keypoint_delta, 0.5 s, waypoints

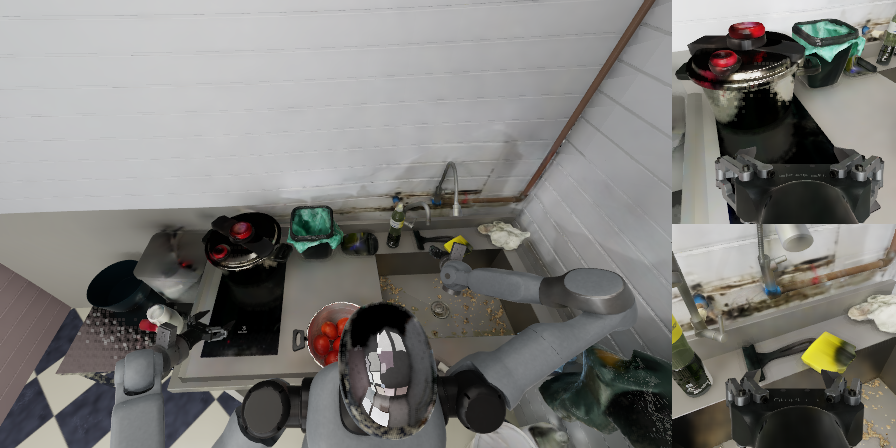R 418 985 713, 21 59 78, 94 9 -32, 81. L -411 925 411, 29 59 75, 94 -1 -35, 102. Camera 1114, -2 75 66, 100 3 0

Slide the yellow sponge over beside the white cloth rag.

R561556492568521490549502432
